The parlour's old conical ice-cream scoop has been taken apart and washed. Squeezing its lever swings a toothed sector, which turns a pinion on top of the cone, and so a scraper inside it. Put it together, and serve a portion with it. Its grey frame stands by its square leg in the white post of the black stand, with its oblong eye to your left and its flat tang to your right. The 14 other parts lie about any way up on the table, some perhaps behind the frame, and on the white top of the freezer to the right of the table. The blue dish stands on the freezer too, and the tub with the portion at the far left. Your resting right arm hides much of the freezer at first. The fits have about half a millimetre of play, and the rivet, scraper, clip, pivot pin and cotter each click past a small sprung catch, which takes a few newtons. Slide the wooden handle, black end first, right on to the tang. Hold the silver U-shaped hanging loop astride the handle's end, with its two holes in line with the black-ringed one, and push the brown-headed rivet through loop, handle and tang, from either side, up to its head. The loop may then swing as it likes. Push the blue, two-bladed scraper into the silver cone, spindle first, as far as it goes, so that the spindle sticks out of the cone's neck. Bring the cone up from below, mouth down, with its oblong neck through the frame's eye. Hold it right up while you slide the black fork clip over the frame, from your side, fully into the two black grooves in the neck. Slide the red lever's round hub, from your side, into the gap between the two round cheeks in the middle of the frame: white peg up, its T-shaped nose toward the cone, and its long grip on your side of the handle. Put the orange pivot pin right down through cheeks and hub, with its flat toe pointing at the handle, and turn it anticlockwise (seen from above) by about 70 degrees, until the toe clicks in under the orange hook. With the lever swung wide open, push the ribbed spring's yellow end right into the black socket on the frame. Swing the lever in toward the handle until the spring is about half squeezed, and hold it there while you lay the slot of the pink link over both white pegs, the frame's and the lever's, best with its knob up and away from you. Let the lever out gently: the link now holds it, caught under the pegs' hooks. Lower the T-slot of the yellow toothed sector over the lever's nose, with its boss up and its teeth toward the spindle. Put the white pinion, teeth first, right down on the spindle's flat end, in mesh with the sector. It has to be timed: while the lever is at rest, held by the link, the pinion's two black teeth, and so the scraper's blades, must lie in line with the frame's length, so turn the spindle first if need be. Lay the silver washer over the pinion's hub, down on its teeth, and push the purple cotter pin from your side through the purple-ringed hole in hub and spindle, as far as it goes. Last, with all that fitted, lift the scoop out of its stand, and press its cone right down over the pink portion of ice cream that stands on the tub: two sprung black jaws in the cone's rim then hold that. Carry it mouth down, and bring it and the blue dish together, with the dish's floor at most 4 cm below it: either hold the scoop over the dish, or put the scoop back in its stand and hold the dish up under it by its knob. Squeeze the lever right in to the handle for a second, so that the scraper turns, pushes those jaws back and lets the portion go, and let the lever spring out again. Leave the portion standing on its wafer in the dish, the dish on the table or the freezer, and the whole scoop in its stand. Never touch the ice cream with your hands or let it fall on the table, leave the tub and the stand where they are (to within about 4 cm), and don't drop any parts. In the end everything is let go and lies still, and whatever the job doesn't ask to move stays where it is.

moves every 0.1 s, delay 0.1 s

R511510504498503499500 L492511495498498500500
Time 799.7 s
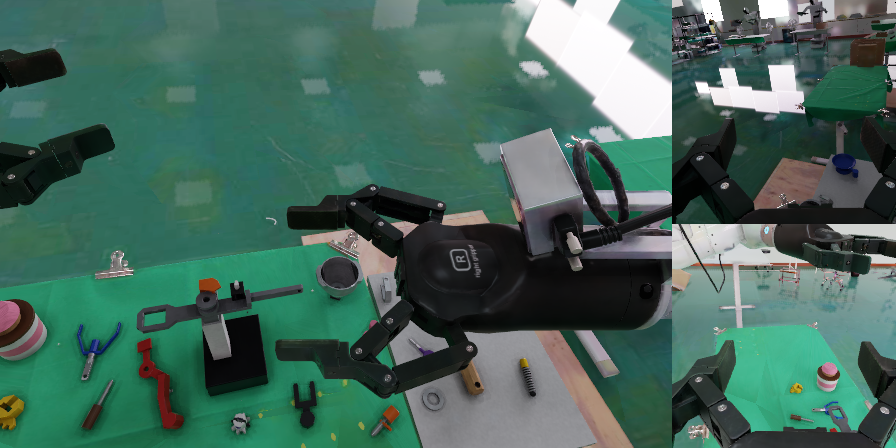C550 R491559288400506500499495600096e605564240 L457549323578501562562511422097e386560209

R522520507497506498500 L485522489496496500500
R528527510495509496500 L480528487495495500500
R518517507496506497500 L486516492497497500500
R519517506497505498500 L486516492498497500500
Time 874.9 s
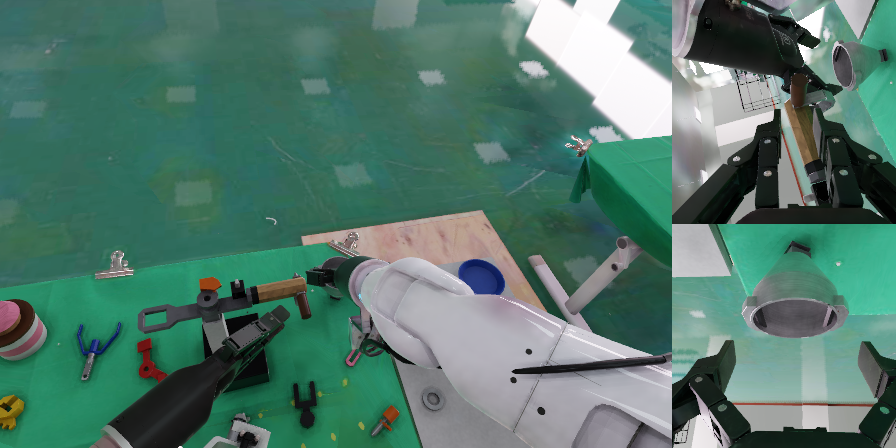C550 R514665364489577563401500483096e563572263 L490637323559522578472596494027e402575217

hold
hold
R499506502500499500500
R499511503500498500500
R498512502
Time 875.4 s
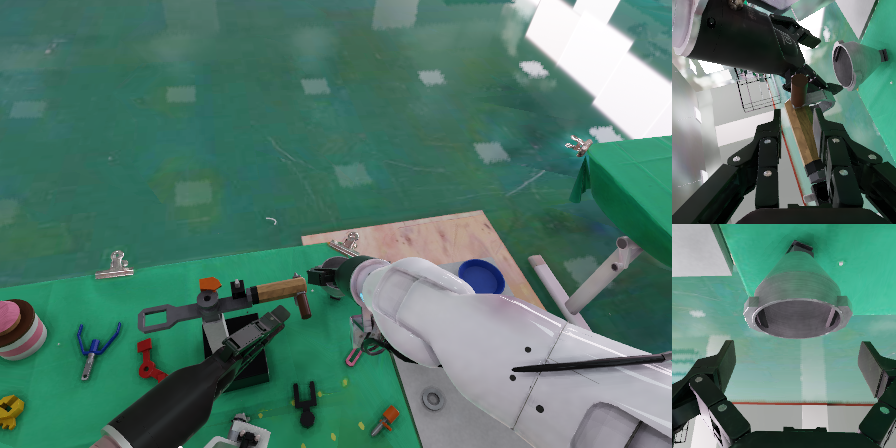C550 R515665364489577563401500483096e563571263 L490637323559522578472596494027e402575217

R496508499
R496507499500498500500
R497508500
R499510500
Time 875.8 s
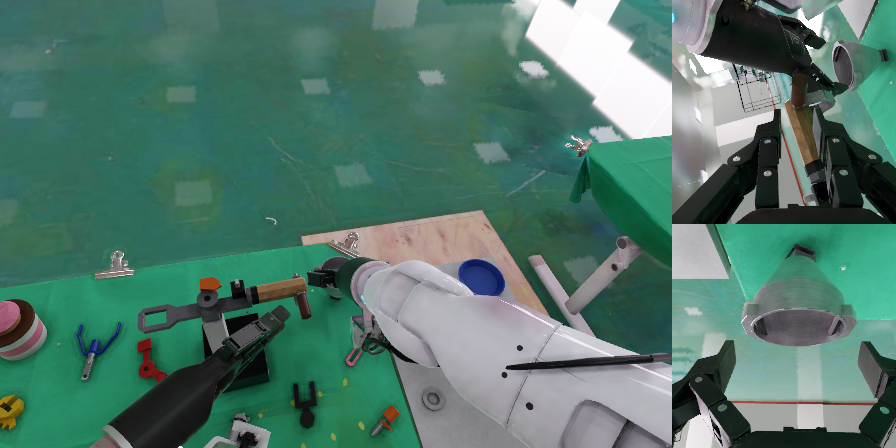C550 R515669366487576563402500481096e562572263 L490637323559522578472596494027e402575217

R497509500499498500500
R496509499e497497502
R497505500
R496501500
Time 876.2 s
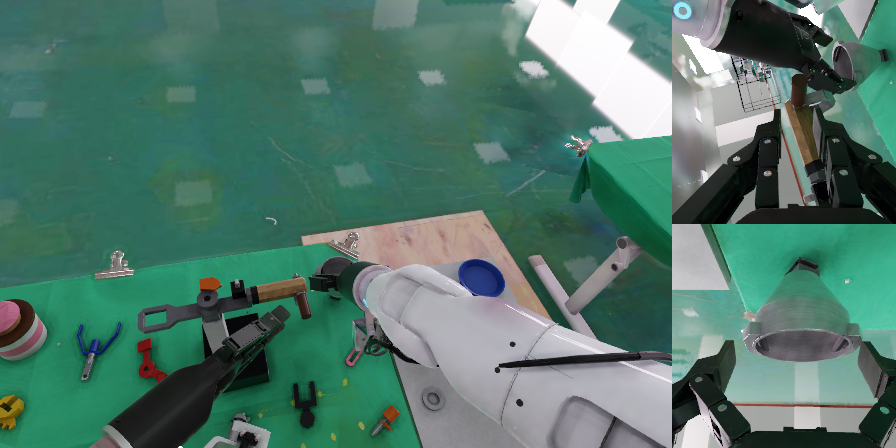C550 R515672366487577562402500479096e561572263 L490637323559522578472596494027e402575217

R497501499
R497501499
R498500499
R498500499
hold
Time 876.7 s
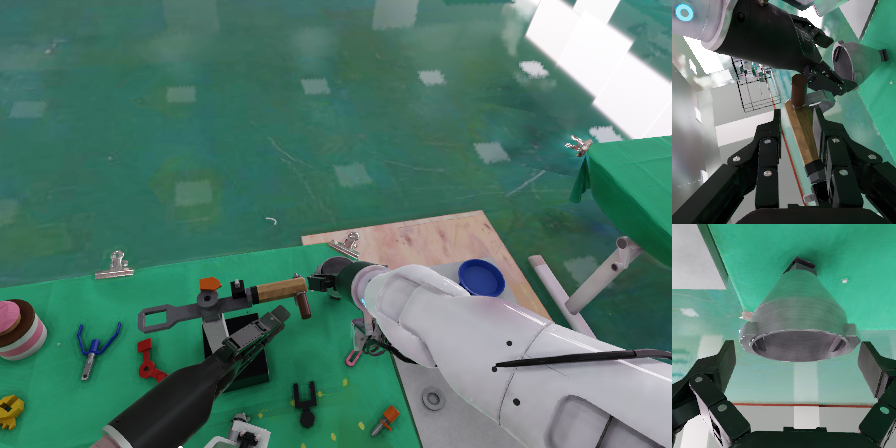C550 R514672366486577562402500479096e560572264 L490637323559522578472596494027e402575217

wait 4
R499503502
R499506504500499500500
R497507505
R497507505500499501500
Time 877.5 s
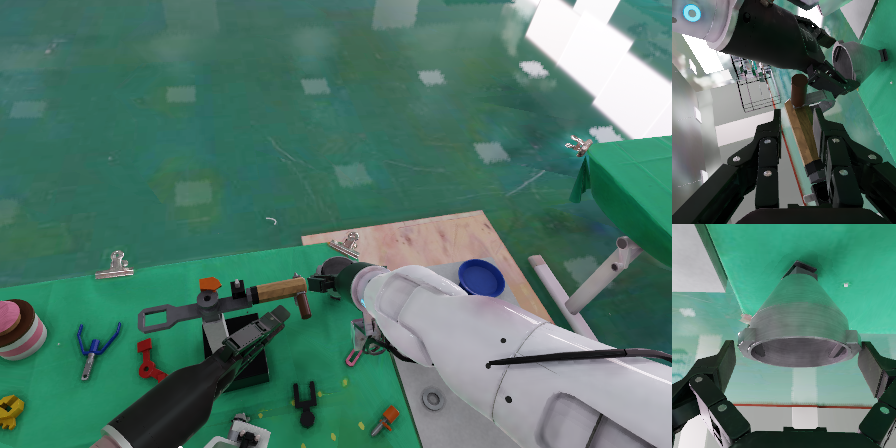C550 R514674367486577562402500478096e559572264 L490637323559522578472596494027e402575217

R496507505
R497507505
R496503503500500501482
R497500501500500501482
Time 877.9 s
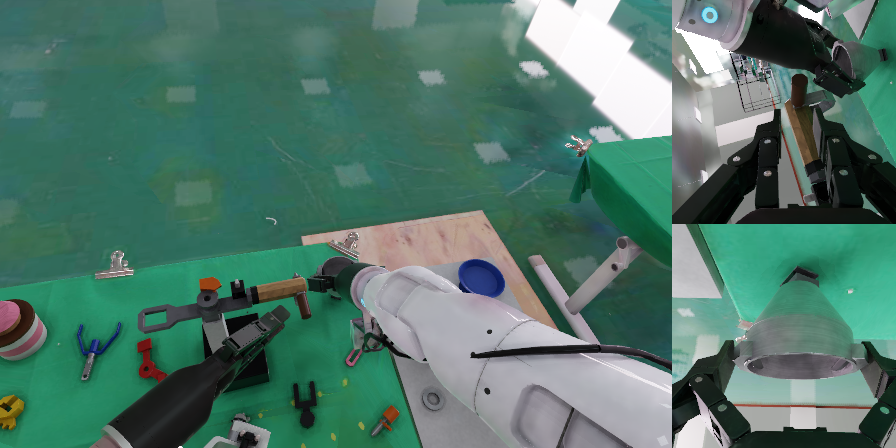C550 R514677369485577562403500478094e555572264 L490637323559522578472596494027e402575217

R499499501500500500487
R500499501500500500487
R499499501500500500487
R500491501
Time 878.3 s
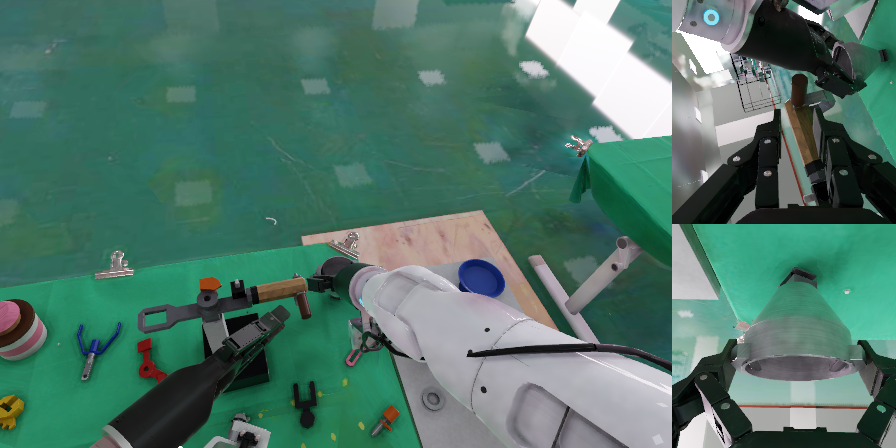C550 R513677369485577562403499478092e555572264 L490637323559522578472596494027e402575217

R500484500
R503475499
R508471496
R508480499
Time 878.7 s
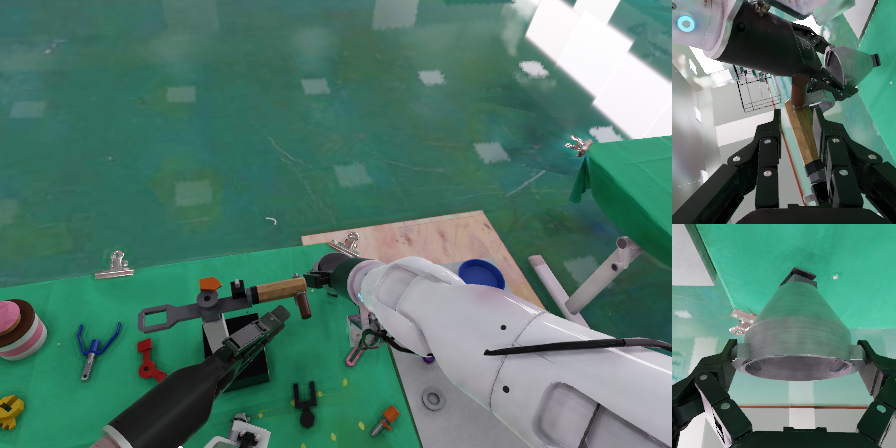C550 R512670367484577561403499477092e559570265 L490637323559522578472596494027e402575217

R508493502
R505500501
hold
hold
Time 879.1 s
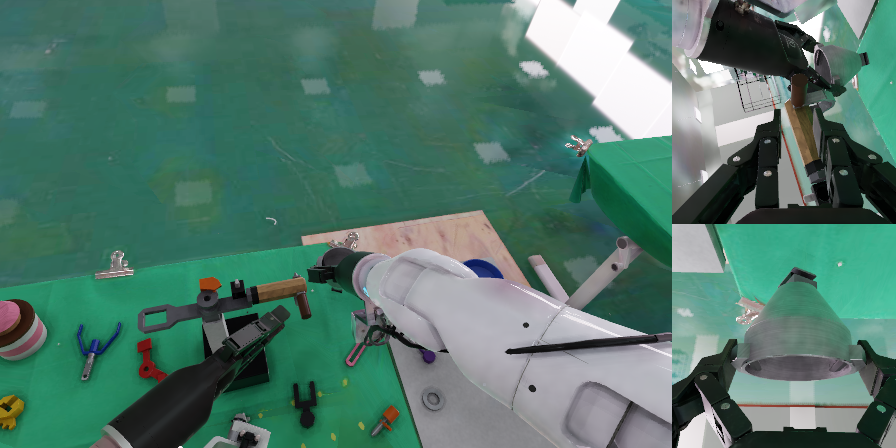C550 R513667367485577562403499477092e563569265 L490637323559522578472596494027e402575217

R501504486498501505490
R500509471496501510490
R505514464494502511490
R507513465494503511490
R502509466494503512490
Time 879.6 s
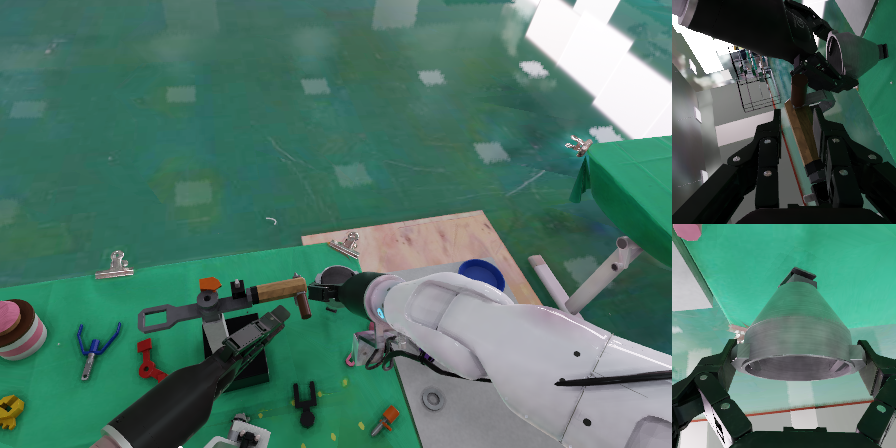C550 R512670356476578558403485479092e573571260 L490637323559522578472596494027e402575217

R502509468494502511490
R499507468494503511490
R494504467493503513490
R494503474495502510490
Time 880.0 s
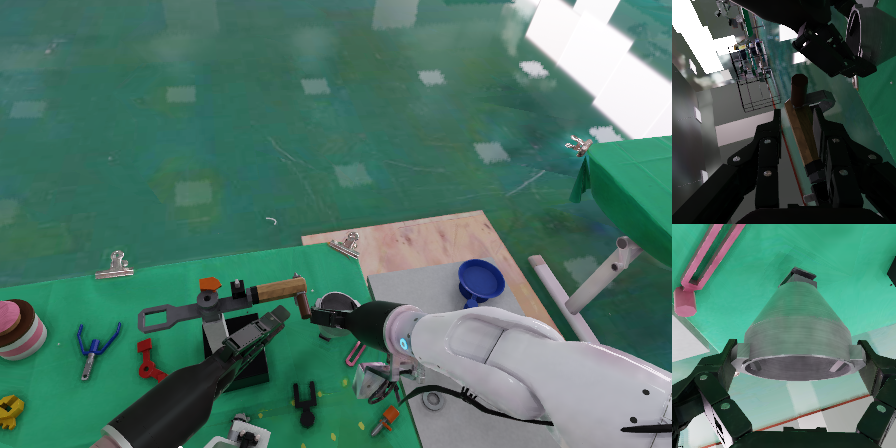C550 R510673342464578552407467484092e583573254 L490637323559522578472596494027e402575217

R494501476495503511490
R486498471493504514490
R490499479494503510490
R490498480495503510490
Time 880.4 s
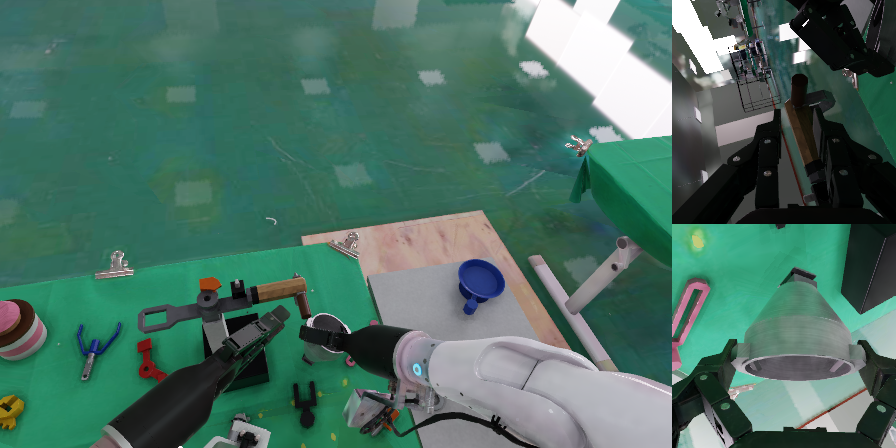C550 R505673332453575547413451491092e590573249 L490637323559522578472596494027e402575217

R484495475494504515490
R482494470492505517490
R486494472492506517490
R488489476493506517490
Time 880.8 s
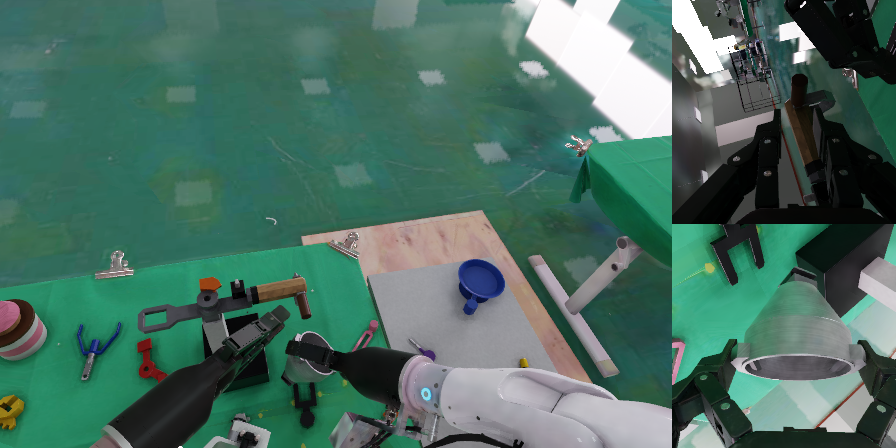C550 R498670322441568544425434501092e594572245 L490637323559522578472596494027e402575217

R491488477492506517490
R496483479491505518490e504537444 L498502504492499500500
R499480479491504520490e500541437 L497503507483498501500
R500468475489505526490e501533440 L487495509480498500511
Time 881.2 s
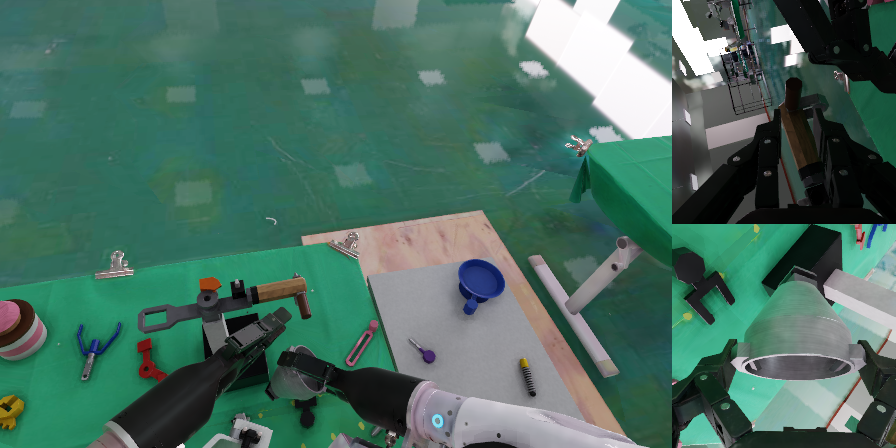C550 R495666314433561543437423511092e598575237 L490638323558529576471595487027e400572218

R499458470488505529490e503521450 L481492505479500498511
R505455479489505526490e504510466 L470483499481502497508e476435522
R507462484491504520490 L467477496488499497500
R504479490495502511490 L475485492494501500500e496435530
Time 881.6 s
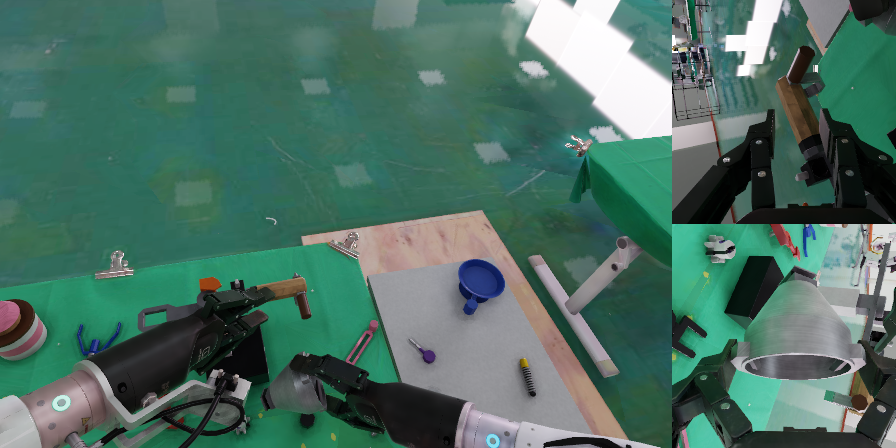C550 R497652305418542540466409525092e599582221 L483634325559545567476589461037e393555225

R501494495498500504490 L486491500e503466518
hold
R499498501
R498497501
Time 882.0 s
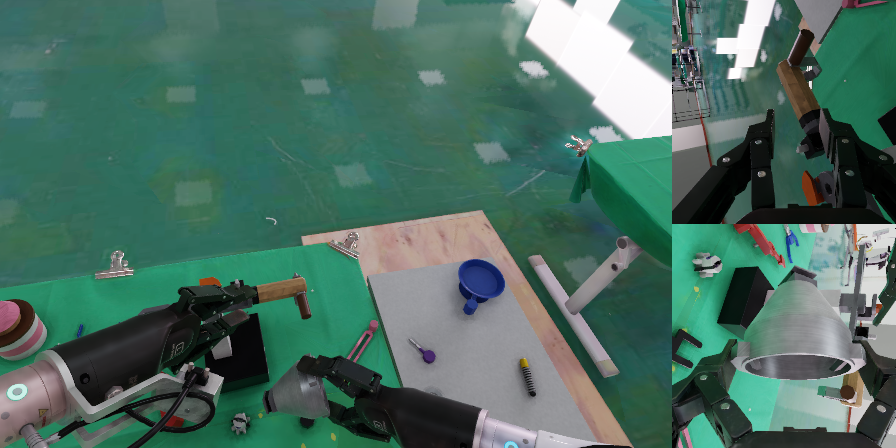C550 R498649303416538539472408528092e599583219 L478631324559547566475588459037e392541231

R498498501
R499498501
hold
hold
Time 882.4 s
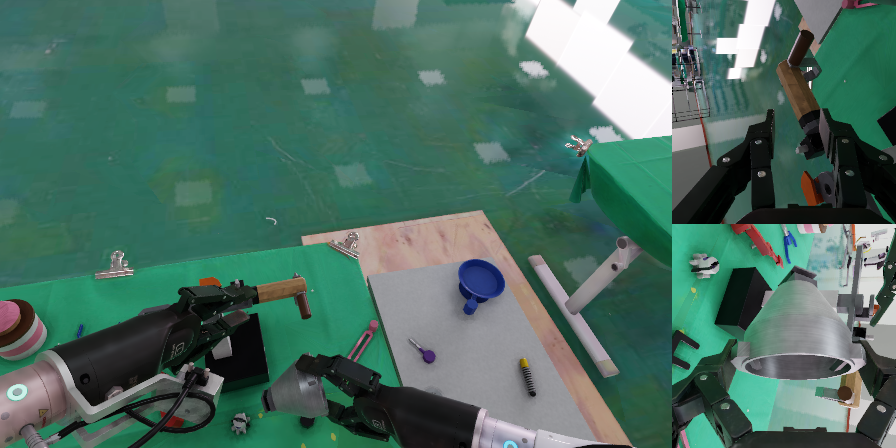C550 R497649303416538539472408528092e599583219 L478631324559547566475588459037e392541231

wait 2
R499490501498501504490 L505514498497499500500
R498480501495502509490 L510528496495497500500
R498475501494502512490 L513536495493497500500
R498471501494502514490 L507516492488498497500
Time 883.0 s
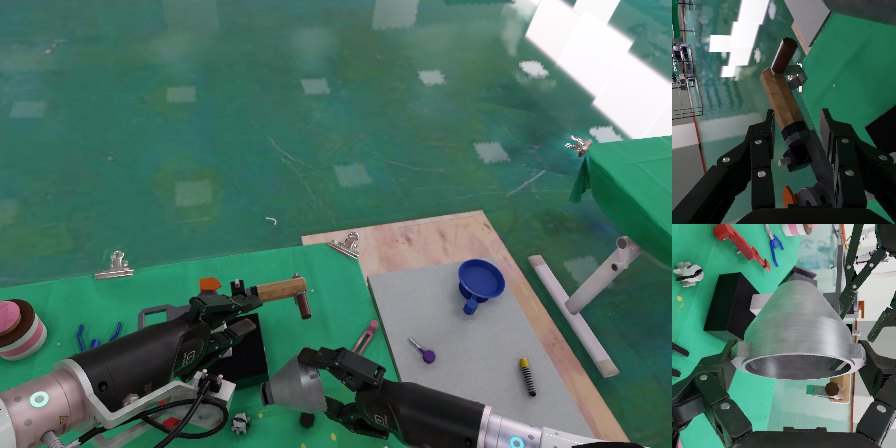C550 R497644304414532539480408532092e599583219 L481638323557550565476586455037e394545232

R496465501493502517490 L503496492485498497500e485513477
R497478500496501511490 L498488497492501498500e482543455
R497478500496501510490 L489477487489502495500e480530459
R497471500493502514490 L482461476484502490500e479501471
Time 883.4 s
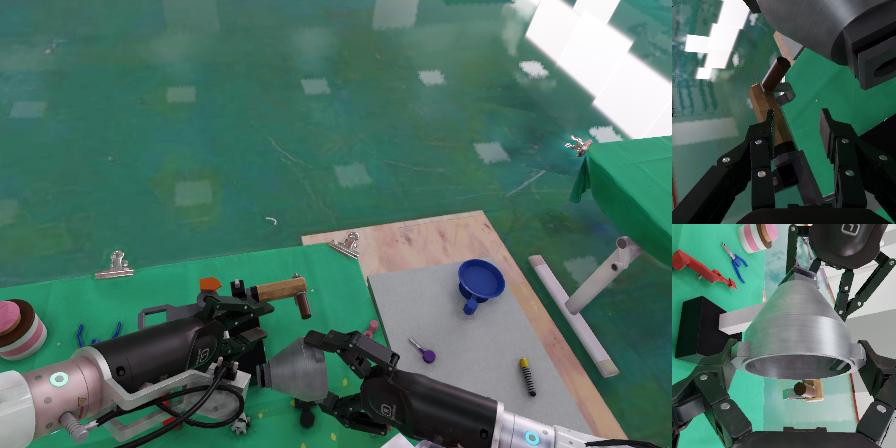C550 R496634304410520539496408539092e597584220 L484638322558556559478581445037e392550228

R497463502492502518490 L485441476484501487500
R497464501493502518490 L489445475486501490500
R496464502493502518490 L489452473487502492500
R496465501493502518490 L489452473488502492500
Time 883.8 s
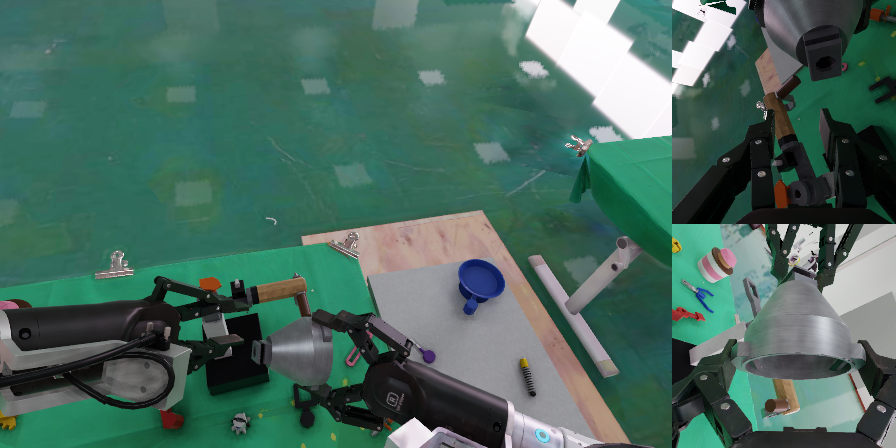C550 R496619305409502541520415549092e594587221 L478619310568559543487568428037e385544220

R498479500496501511490 L492462478491502494500
R498493499499500504490 L494474484494502496500
L496482488495502497500
L496484491496501497500
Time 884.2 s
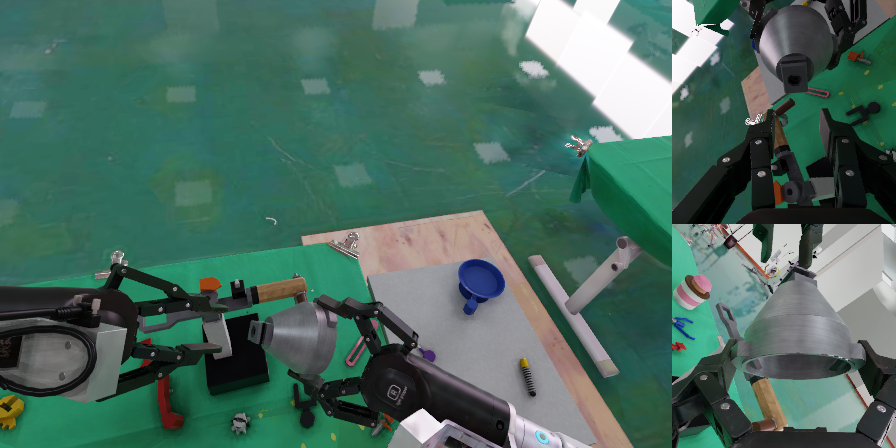C550 R495612305410492542532421552092e591589221 L476605301574558533489559420037e382537218

L497487493497501498500
L497490494497501498500
L497492497
L499495498
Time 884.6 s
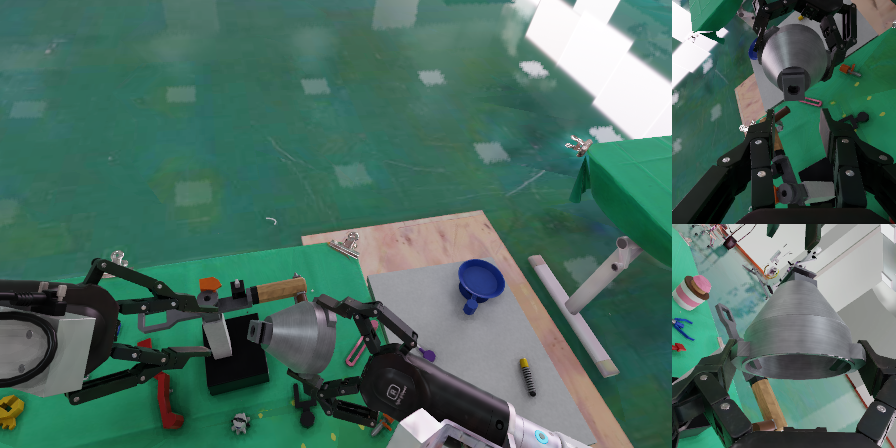C550 R495612305410492542532421552092e590589221 L475601298576558530490556418037e382536219

L503497499499501499500
L505498499498501498500
L507498499497501498500
L507498499
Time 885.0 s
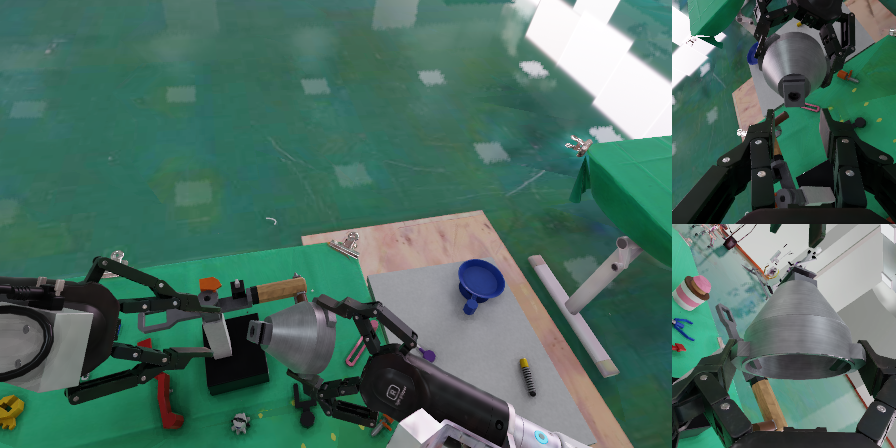C550 R495612305410492542532421552092e590589221 L476600298578557527490554416037e382535220

L505499499
L501500500
hold
hold
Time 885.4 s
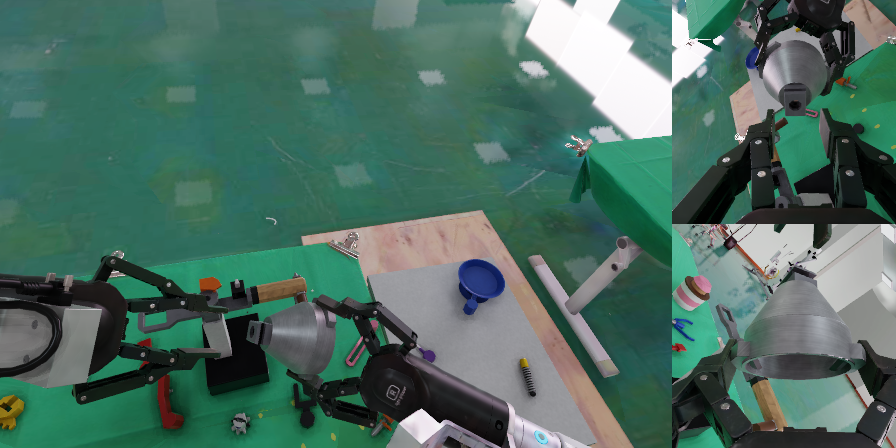C550 R495612305410492542532421553092e590589221 L478599297578556526490553416037e383536221

L507506503499501500500
L513510505498502499500
L512509502498502499500
L510507501
L509507502
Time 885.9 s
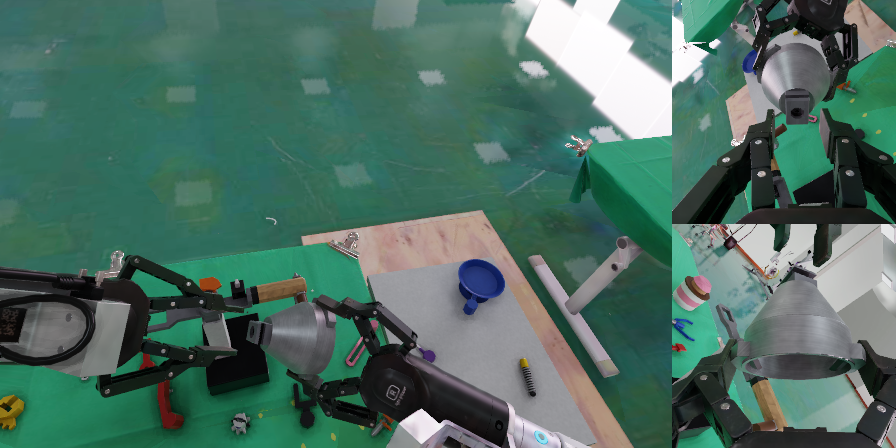C550 R495612305410492542532421553092e590589221 L482602299579556524489552415037e386537225

L509507502
L507507501
L505504501
L504505501
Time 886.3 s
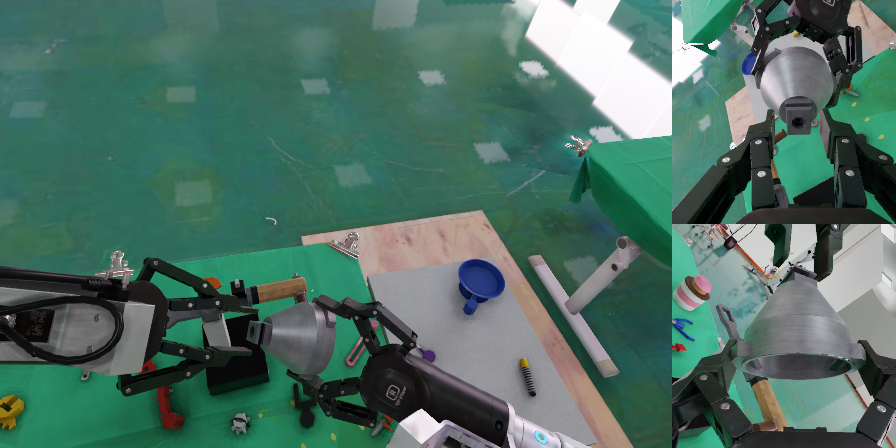C550 R495612305410492542532421553092e590589221 L485604300579556524489552415037e387538226

L505505501
L506506501
L505505501
L502503500500501500472
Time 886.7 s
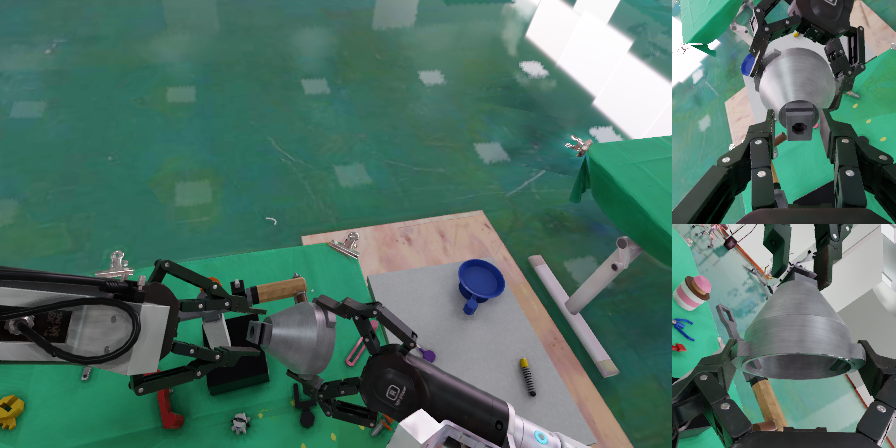C550 R495612305410492542532421553092e590589221 L487605301579556524489552415037e388539227

L500502500500500500472
L500501500499500500480
L500500500500500500488
L500500500500500500488
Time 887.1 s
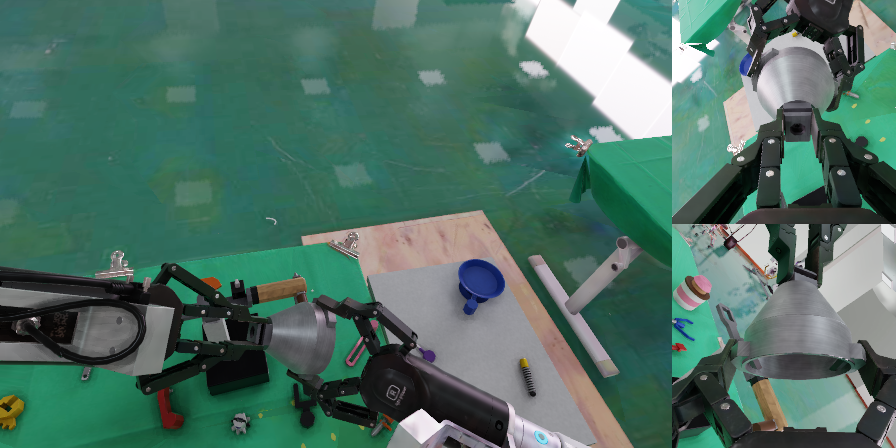C550 R495612305410492542532421552092e590589221 L487606301579556524489551415022e389540228

L501499499500500500488
L500500500
hold
hold
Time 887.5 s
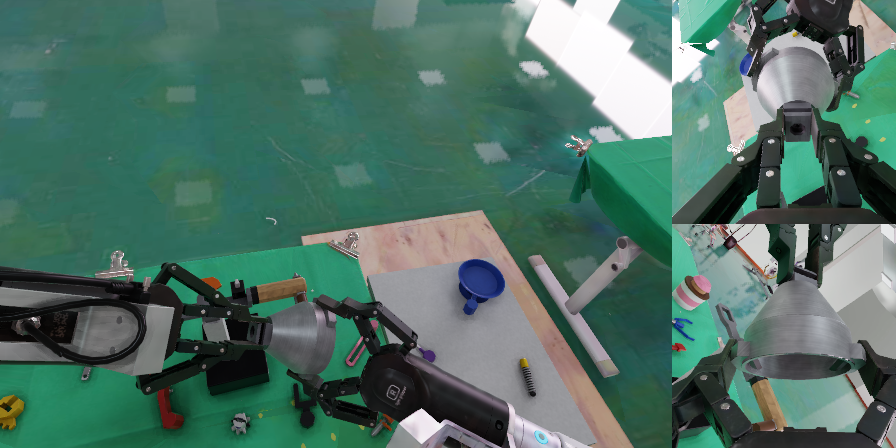C550 R495612305410492542532421552092e590589221 L487606301579556524489551415022e389540228

hold
R500500500499500500514
R500500500499500500505
hold
R502502501
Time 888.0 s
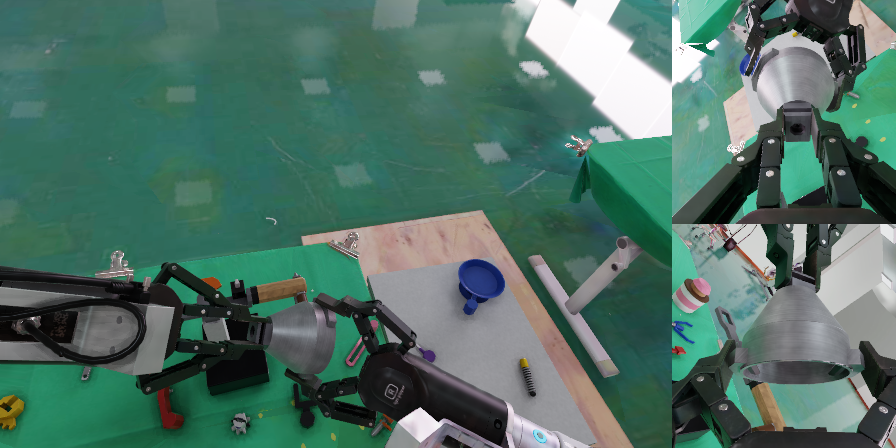C550 R494611305410492542532421553095e590589221 L487606301579556524489551415022e389540228

R502502501
R502502501
R501501500
R509501496
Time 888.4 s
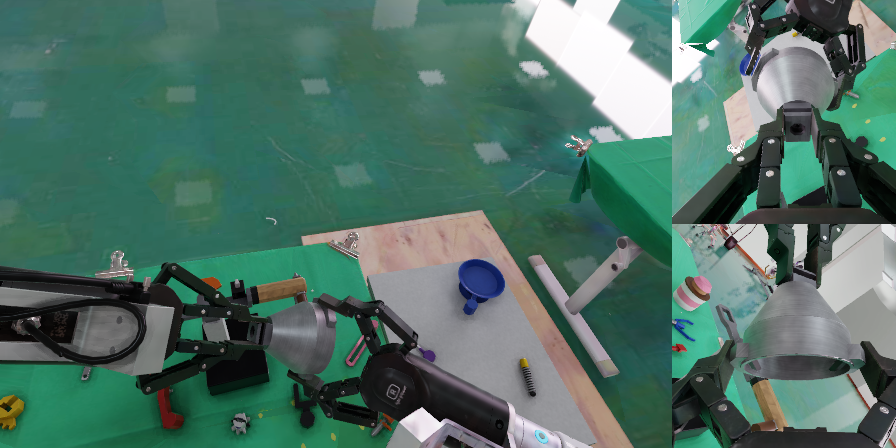C550 R495612305410492542532421553096e591589221 L487606301579556524489551415022e389540228

R517501492
R515502494
R513500496
R513500496
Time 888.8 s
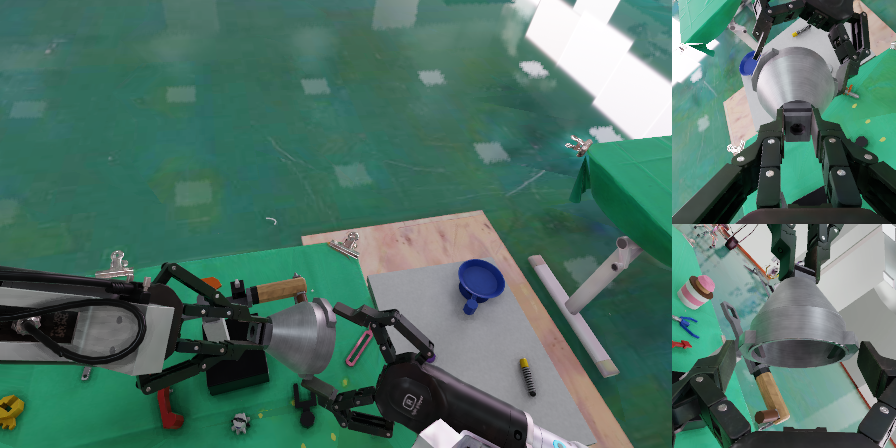C550 R500613302410492542531421553096e592588220 L487606301579556524489551415022e389540228

R513501496
R510500496
R508500497
R508500498
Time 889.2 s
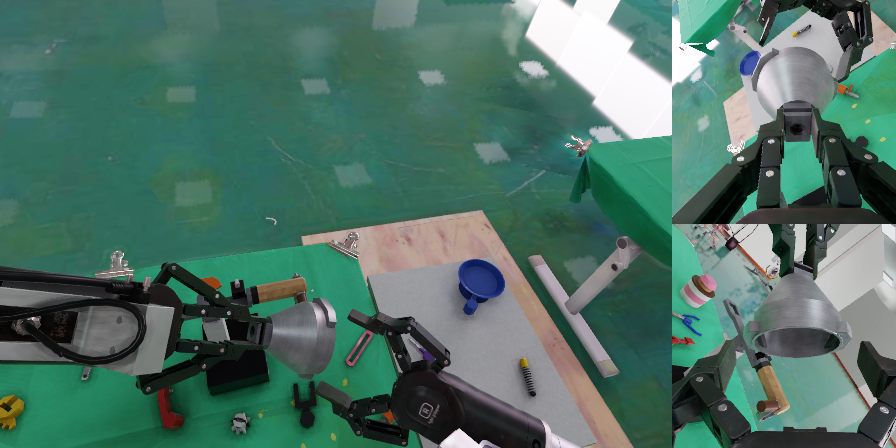C550 R504613300410492542531421553096e594587220 L487606301579556524489551415022e389540228

R508500498
R508499498
R507499498
R505499500
